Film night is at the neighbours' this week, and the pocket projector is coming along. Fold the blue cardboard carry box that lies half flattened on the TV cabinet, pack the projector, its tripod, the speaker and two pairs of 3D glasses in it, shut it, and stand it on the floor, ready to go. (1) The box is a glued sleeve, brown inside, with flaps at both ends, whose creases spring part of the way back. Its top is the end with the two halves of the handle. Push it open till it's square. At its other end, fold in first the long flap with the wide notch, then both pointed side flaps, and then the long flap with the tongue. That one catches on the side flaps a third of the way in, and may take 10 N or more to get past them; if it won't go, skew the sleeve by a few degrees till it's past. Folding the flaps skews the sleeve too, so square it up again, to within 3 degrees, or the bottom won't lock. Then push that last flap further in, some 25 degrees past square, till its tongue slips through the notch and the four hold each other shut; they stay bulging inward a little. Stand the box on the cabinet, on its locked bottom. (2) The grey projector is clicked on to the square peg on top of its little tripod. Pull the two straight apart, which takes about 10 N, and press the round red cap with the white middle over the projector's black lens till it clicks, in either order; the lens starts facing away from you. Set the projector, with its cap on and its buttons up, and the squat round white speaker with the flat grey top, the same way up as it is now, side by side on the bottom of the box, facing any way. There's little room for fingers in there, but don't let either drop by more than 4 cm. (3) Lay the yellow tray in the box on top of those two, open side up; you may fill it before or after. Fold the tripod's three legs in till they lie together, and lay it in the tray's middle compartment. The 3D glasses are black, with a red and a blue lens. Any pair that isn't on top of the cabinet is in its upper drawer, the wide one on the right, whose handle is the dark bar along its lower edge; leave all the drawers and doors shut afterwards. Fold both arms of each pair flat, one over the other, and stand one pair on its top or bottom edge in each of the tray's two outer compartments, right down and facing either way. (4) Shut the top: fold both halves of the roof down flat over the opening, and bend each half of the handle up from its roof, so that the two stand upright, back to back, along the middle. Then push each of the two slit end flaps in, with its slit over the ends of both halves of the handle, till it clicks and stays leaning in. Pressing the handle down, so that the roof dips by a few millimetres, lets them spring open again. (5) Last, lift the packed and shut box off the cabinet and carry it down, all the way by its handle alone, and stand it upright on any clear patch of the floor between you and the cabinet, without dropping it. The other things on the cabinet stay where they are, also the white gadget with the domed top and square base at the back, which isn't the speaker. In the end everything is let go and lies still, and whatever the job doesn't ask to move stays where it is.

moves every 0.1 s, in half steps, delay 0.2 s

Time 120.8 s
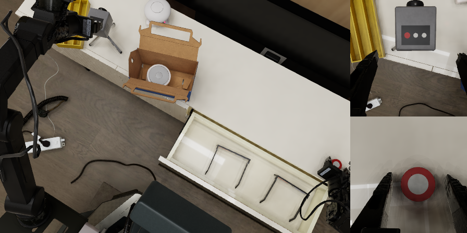C580 R634716249543568560581499442060 L436670350515581556596500474088

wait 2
L505520516502500499500
L508538528
L508538521
L508536516
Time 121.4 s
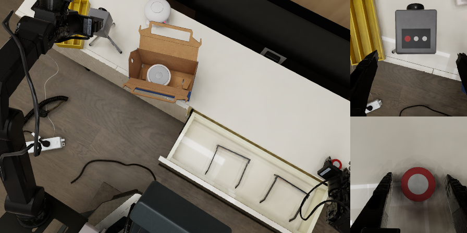C580 R634716249543568560581499442060 L436672352515580557596501473088

L509526518502500499500
L509522523
L505520511
L505518509
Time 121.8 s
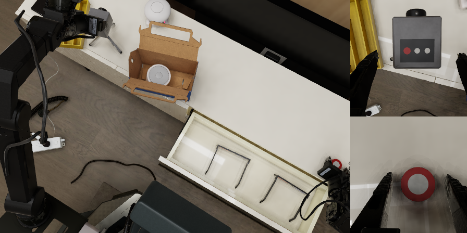C580 R634716249543568560581499442060 L437678356516580557596501473088

L505514509
L506512510
L504516510
L505514509
